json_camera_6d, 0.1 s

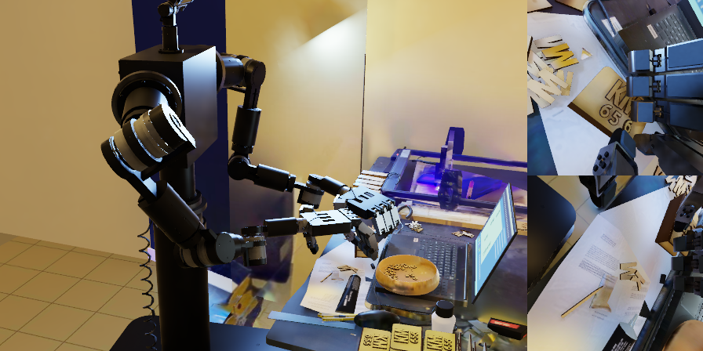R 207 231 1850, -2 91 40, -94 -16 31, 114, tips -112 -40 144, -161 -173 130, -136 -195 131, -110 -215 122. L 318 215 1890, 5 92 39, 96 6 -28, 16, tips -111 70 127, -94 93 120, -68 108 120, -46 127 114. Base. Camera 885, 0 -94 -34
{"right": {"position": [0.207, 0.231, 1.850], "rotation": [-0.350, 0.370, -0.860, -0.936, -0.161, 0.312], "gripper": 0.114, "thumb": [-0.112, -0.040, 0.144], "index": [-0.161, -0.173, 0.130], "middle": [-0.136, -0.195, 0.131], "ring": [-0.110, -0.215, 0.122]}, "left": {"position": [0.318, 0.215, 1.890], "rotation": [0.278, -0.385, 0.880, 0.959, 0.064, -0.276], "gripper": 0.016, "thumb": [-0.111, 0.070, 0.127], "index": [-0.094, 0.093, 0.120], "middle": [-0.068, 0.108, 0.120], "ring": [-0.046, 0.127, 0.114]}, "base": [0.000, 0.000, 0.000]}

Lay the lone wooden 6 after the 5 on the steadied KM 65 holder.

{"right": {"position": [0.207, 0.231, 1.850], "rotation": [-0.350, 0.370, -0.861, -0.937, -0.161, 0.311], "gripper": 0.114, "thumb": [-0.112, -0.040, 0.144], "index": [-0.161, -0.173, 0.130], "middle": [-0.136, -0.195, 0.131], "ring": [-0.110, -0.215, 0.123]}, "left": {"position": [0.318, 0.218, 1.891], "rotation": [0.279, -0.385, 0.880, 0.959, 0.064, -0.276], "gripper": 0.015, "thumb": [-0.111, 0.070, 0.127], "index": [-0.093, 0.093, 0.120], "middle": [-0.068, 0.108, 0.120], "ring": [-0.045, 0.126, 0.113]}, "base": [0.000, 0.000, 0.000]}
